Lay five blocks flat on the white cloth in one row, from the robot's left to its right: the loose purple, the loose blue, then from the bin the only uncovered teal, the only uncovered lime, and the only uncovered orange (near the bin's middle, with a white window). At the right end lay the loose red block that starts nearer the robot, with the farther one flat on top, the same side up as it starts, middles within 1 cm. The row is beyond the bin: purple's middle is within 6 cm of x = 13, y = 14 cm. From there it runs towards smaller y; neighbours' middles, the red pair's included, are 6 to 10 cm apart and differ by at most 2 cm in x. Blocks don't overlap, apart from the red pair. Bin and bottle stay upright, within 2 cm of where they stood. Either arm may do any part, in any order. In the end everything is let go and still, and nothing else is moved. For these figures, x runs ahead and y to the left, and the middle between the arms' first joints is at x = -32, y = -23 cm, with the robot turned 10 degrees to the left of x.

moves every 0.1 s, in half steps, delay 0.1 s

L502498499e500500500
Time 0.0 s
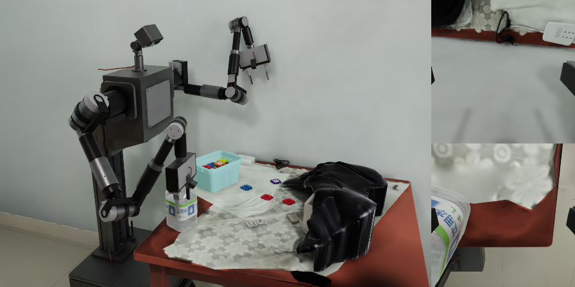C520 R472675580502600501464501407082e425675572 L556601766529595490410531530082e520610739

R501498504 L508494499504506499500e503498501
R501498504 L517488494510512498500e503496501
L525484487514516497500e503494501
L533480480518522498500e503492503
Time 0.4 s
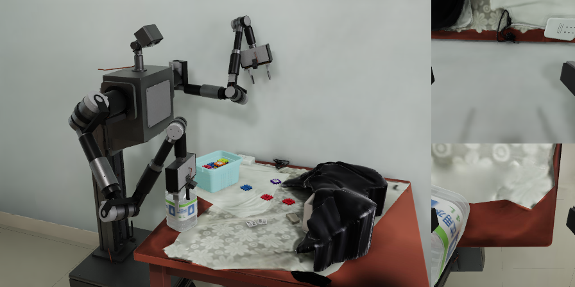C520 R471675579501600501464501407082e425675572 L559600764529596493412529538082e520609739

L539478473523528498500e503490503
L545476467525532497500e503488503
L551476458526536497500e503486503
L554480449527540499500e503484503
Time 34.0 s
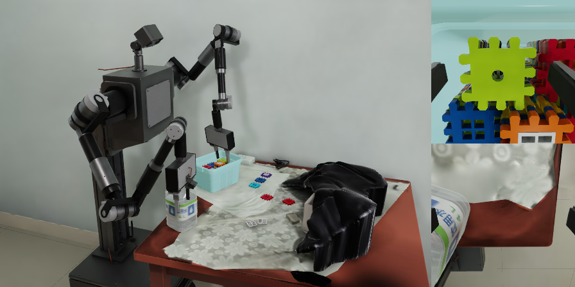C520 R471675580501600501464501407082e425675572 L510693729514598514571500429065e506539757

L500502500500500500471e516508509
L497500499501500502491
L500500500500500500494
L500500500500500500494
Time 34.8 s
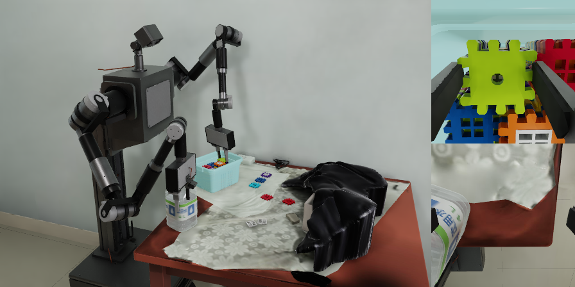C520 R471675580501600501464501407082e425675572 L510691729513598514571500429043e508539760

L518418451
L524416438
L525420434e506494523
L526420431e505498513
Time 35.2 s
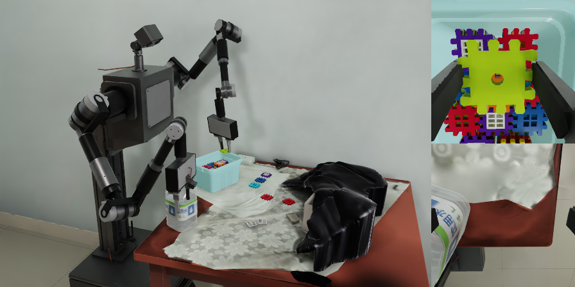C520 R471675580501600501464501407082e425675572 L514674719513598515570501429043e508534767

L525420427
L524422432
L527422428
L515456460
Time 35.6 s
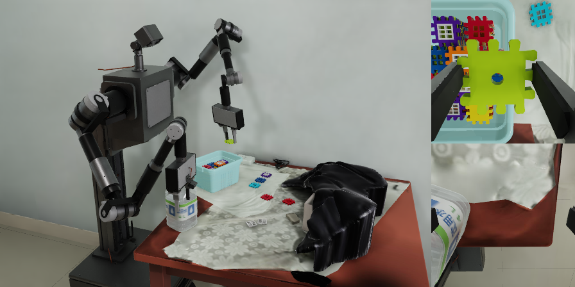C520 R471675580501600501464501407082e425675572 L519657705513598514571501429043e507533768

L503490490
hold
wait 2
L502504499500496500500e501502496
L504512494498486501500e505510490
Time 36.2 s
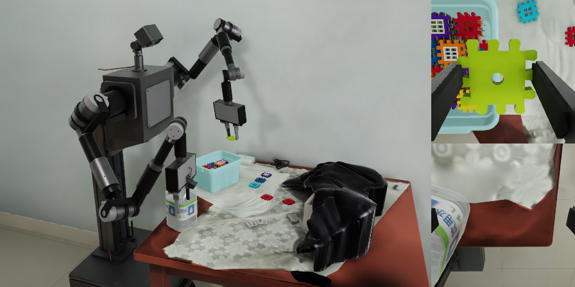C520 R471675580501600501464501407082e425675572 L520653701514598513571500429043e507534766

L509524490497474503500e514520484
L515536488498462505500e520530480
L518546485498452505500e525538476
L520558484498444505500e528546473
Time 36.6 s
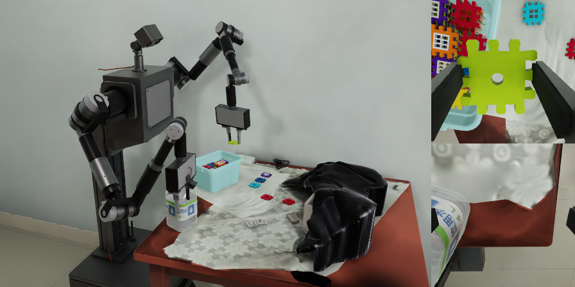C520 R471675580501600501464501407082e425675572 L523659699508599514586501448043e509538763

L524566483498436505500e530552470
L526572482499432504500e530558470
L526578484501428504500e529564468
L526582484501426504500e527566469
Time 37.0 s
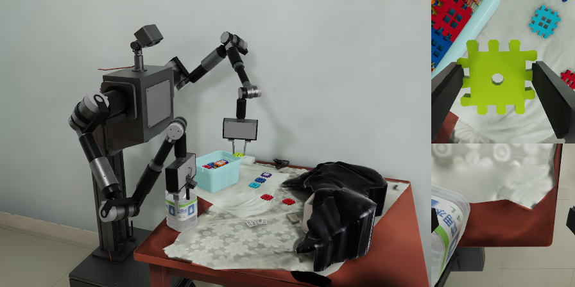C520 R471675580501600501464501407082e425675572 L528673695497599514600503497043e515550757

L527582486503428503500e523568470
L526584489505430502500e521570471
L522582490505434502500e518568474
L519576493506440500500e515564477
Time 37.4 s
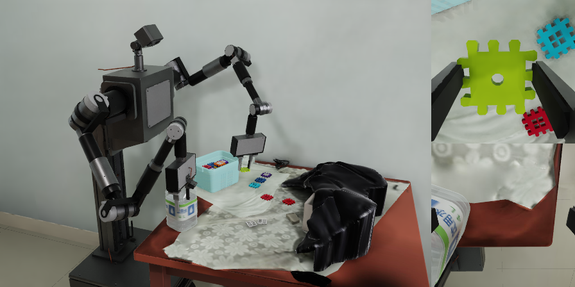C520 R471675580501600501464501407082e425675572 L534691691488599512586504551043e520564751

L518568496506446500500e510558480
L513560495506452500500e507550483
L510550498506462500500e505542485
L506536498503474501500e503530490
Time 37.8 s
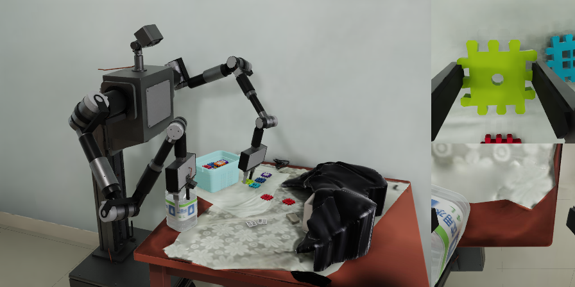C520 R471675580501600501464501407082e425675572 L537704690484598511559501581043e522575747

L504520499502486499500e502516495
L500508500e501506497
L500502500
hold
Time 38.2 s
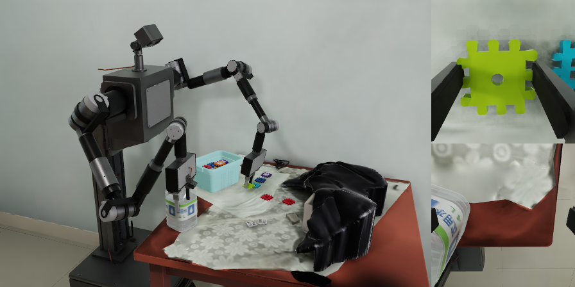C520 R471675580501600501464501407082e425675572 L538708690483598511551500586043e523579746

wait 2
L500508500
L500516500
L500520500
L500520500
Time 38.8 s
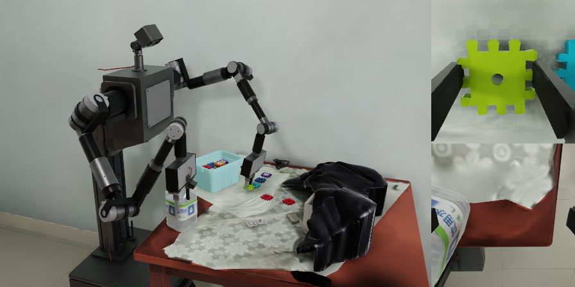C520 R471675580501600501464501407082e425675572 L538710689483598510551500586043e523581746

L498518501e514524510
L498516501e516524514
L496512495
L499508498
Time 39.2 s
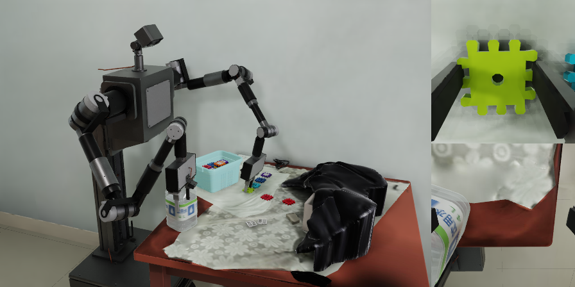C520 R471675580501600501464501407082e425675572 L538714689483598510551500586043e525585746

L500502500500498500514
L500500500500500500514
hold
hold
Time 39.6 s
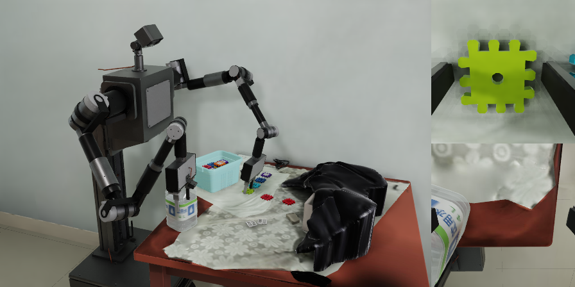C520 R471675580501600501464501407082e425675572 L538715689483598510551500586056e525585746

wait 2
L500482500
L500464500
L502444499500500500509
L502430499500498500509e505458526
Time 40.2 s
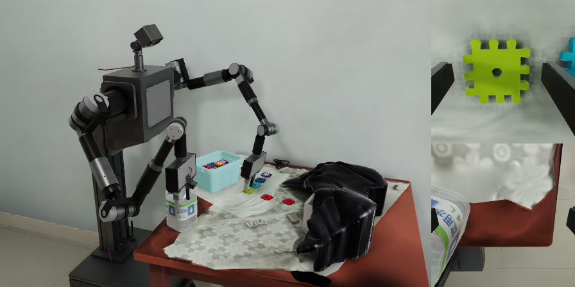C520 R471675580501600501464501407082e425675572 L538710689483598511551499586059e525582748

L490420508e504442535
L476416515
L468416524
L467418527
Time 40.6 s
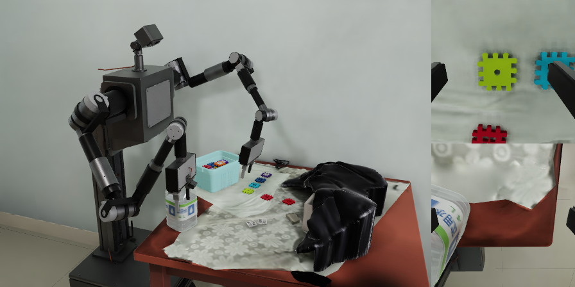C520 R471675580501600501464501407082e425675572 L534693692483598511550500586065e525569754

L467418527
L467418527
L484452514
L499486503
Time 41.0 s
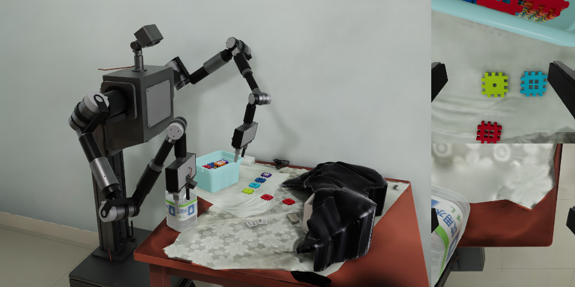C520 R471675580501600501464501407082e425675572 L527677698483598511550500586065e522554761

hold
hold
L494502500497504499500e496494501
L477506502495510498500e484478497
L457508511494516494500e466458495
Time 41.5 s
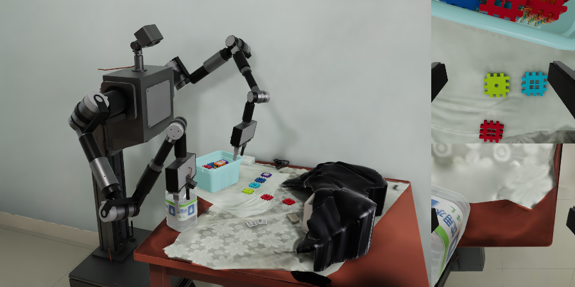C520 R471675580501600501464501407082e425675572 L526677698484598509552501585065e520551762

L444510522490520491500e449440495
L439510537492520490500e438432493
L442512551493518488500e431434493
L448512557493518488500e430438495
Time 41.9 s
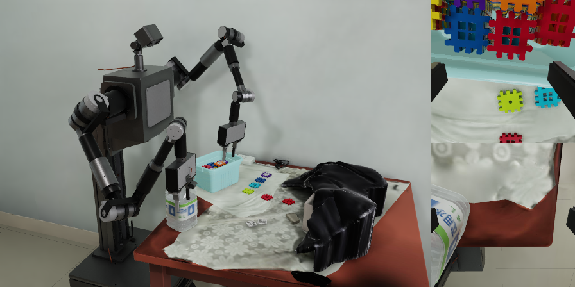C520 R471675580501600501464501407082e425675572 L514679704491600504564503577065e510540761

L456508561496514489500e435448498
L472504553496508489500e447460500
L484500533497504492500e466476500
L493500515e487492500
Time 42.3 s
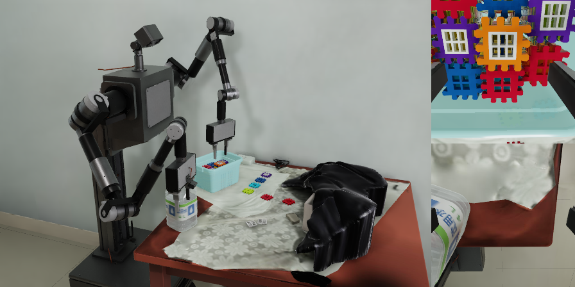C520 R471675580501600501464501407082e425675572 L505681715499600500571500571065e498530760

hold
hold
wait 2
L502512499
L503522497
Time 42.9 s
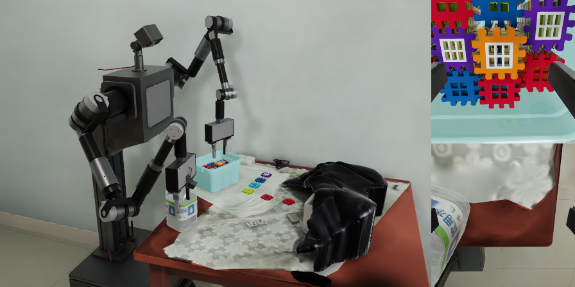C520 R471675580501600501464501407082e425675572 L505682716500600500571500571065e497530760

L501526497
L500528500e528524494
L499528503e528524496
L497526499
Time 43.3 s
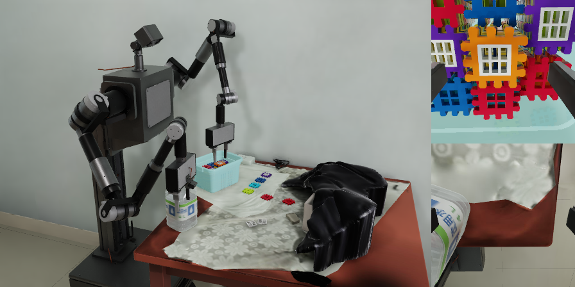C520 R471675580501600501464501407082e425675572 L506687716501600501571499571065e500533757

L498522501
L498518501
L500512500e518514502
L500508500e520512508
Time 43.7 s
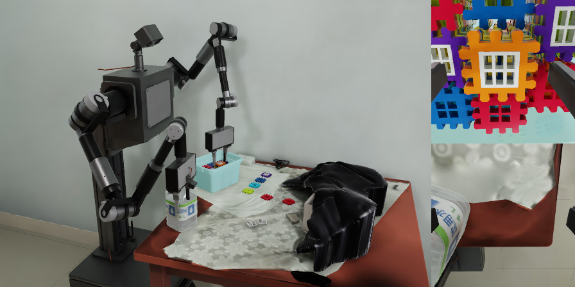C520 R471675580501600501464501407082e425675572 L505691715500600500571499571065e502536756

L498504501501502502471
L498500501501500502471
L499500498500500500491
L500500500500500500494
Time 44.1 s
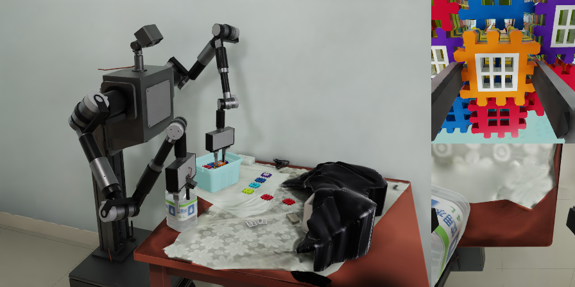C520 R471675580501600501464501407082e425675572 L505692715500600501571500570043e505538757

L500500500500500500494
L500500500500500500494
L500482500500500500504
L500464500
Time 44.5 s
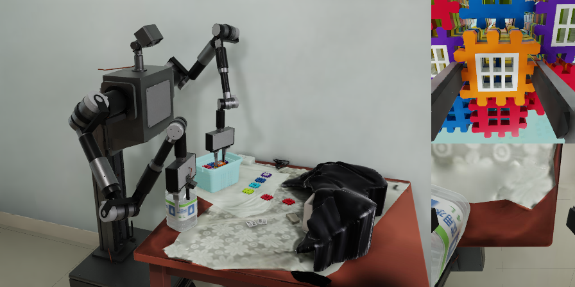C520 R471675580501600501464501407082e425675572 L505692715500600501571500570042e504537757

L514442480
L526424459
L532422448
L532426448e506492523
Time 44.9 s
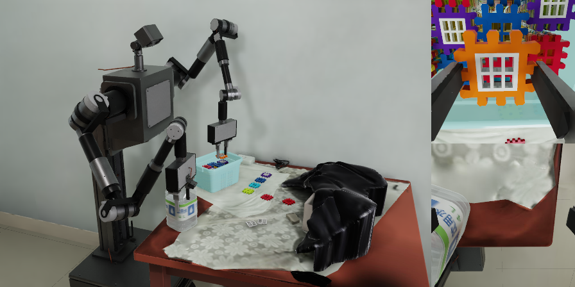C520 R471675580501600501464501407082e425675572 L509679710500600501571499570042e503532762

L535428443e509498518
L533428439
L521460465
L504492492
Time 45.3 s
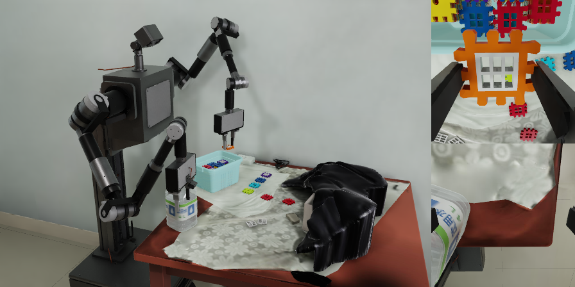C520 R471675580501600501464501407082e425675572 L516664699500600500571500571042e503531765

hold
hold
L500500500500500500490
L506508494e509510495
L521530475500496500504e529536481
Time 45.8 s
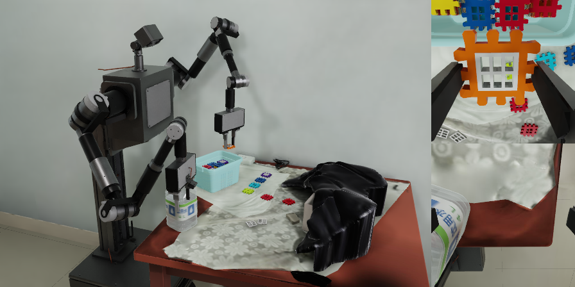C520 R471675580501600501464501407082e425675572 L516664698500600500571500570043e504533764

L534562454500490500500e550570463
L543590438500486500490e565602451
L541612432501484502490e568628446
L537628431499482503504e561644446
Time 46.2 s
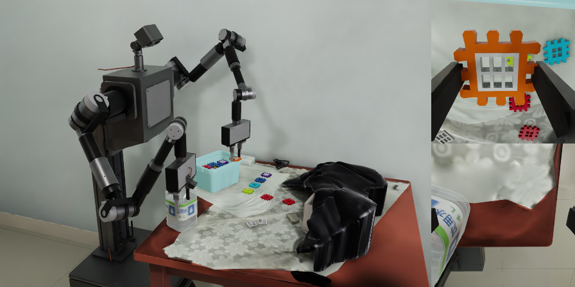C520 R471675580501600501464501407082e425675572 L525678687501600500565499576043e514548757

L527632439499480503500e549646453
L515622454501480502490e533634461
L507598466501484502490e518608472
L500560481501490502504e507566485
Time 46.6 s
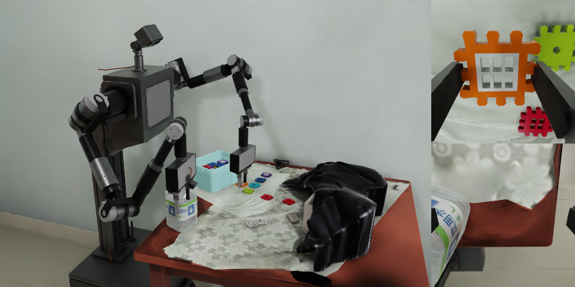C520 R471675580501600501464501407082e425675572 L531703675500600500553500585043e523575748

L495524493e502526495
L497504499
hold
hold
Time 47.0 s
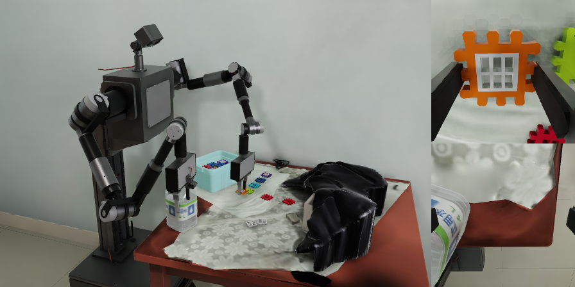C520 R471675580501600501464501407082e425675572 L530709674500600500550500586043e524583746

hold
L502510499
L502518499
L500520500
L500520500
L500518500
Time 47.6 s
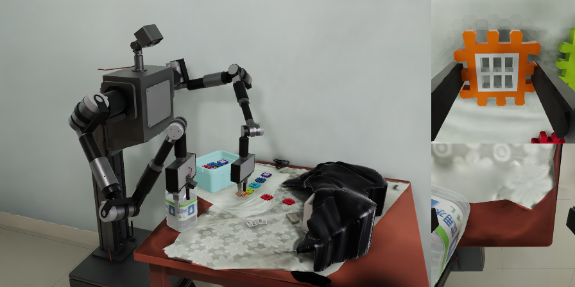C520 R471675580501600501464501407082e425675572 L530712674500600500550500587043e524585746

L498516501e509522507
L498512501e510522509
L495508498
L500504500500502500514
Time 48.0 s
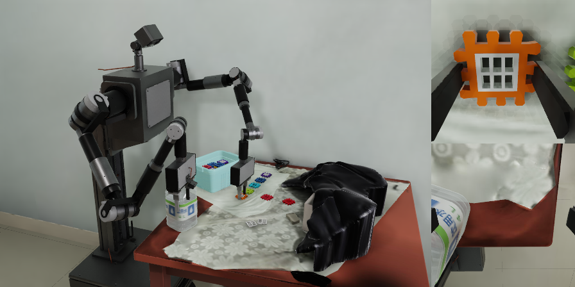C520 R471675580501600501464501407082e425675572 L530715674500600500551500586043e525589746

L500500500499502498514
hold
hold
hold
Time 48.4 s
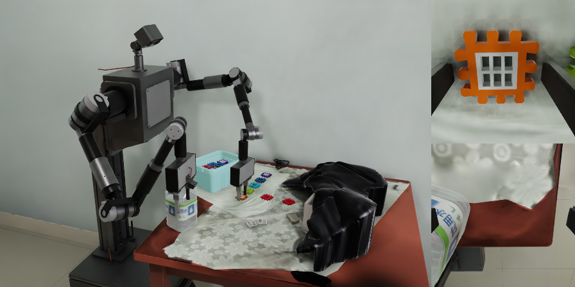C520 R471675580501600501464501407082e425675572 L530715674500600500551500586056e525588746

hold
L502482499
L503466501
L515460499500500500509
L525458499500500500509e511492519
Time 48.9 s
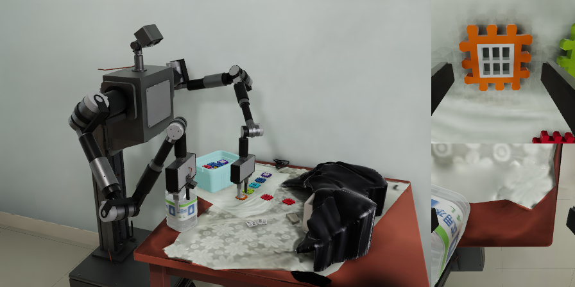C520 R471675580501600501464501407082e425675572 L531711674501600500551499586059e525586747

L515476499e510500516
L501496497
hold
hold
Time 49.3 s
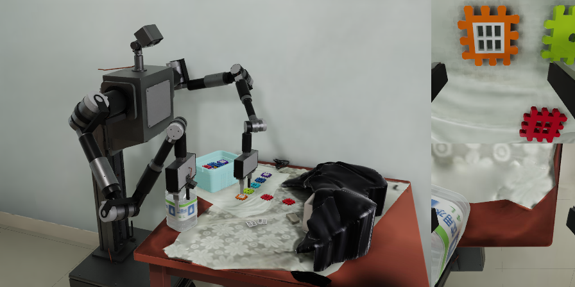C520 R471675580501600501464501407082e425675572 L534706673501600500551500586065e527585750

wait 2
L511500502e499502498
L540504505503504501500e497506492
L572504504505510502500e493512486
L590498502503512501500e491516482
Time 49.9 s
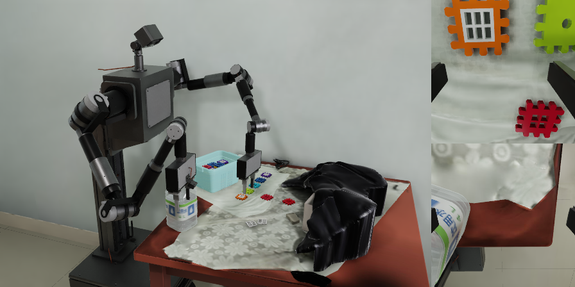C520 R471675580501600501464501407082e425675572 L540707674500600501554499584065e526586749

L593492498497514499500e493512486
L582486496497512497500e493510488
L552488498499508498500e495508491
L520496497e499504496
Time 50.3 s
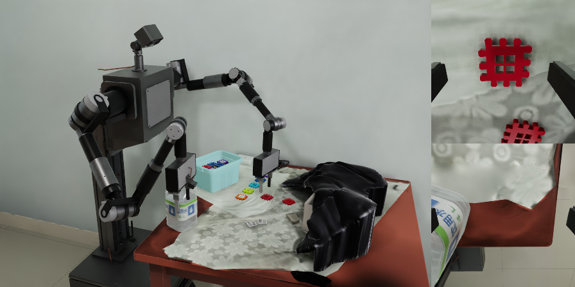C520 R471675580501600501464501407082e425675572 L557705673500600500562500579065e525589746

L504500499
hold
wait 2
L503512501
L503524501
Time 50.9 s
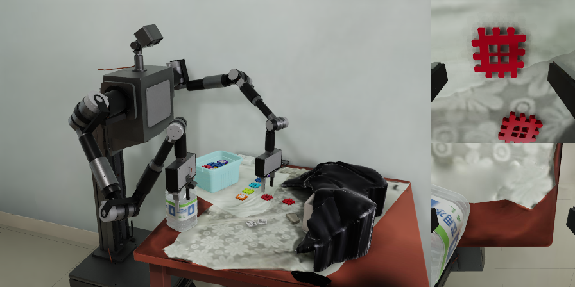C520 R471675580501600501464501407082e425675572 L559705673500600500562500578065e524590745

L500528500
L500526500497500499500
L501528502e506522506
L501526502
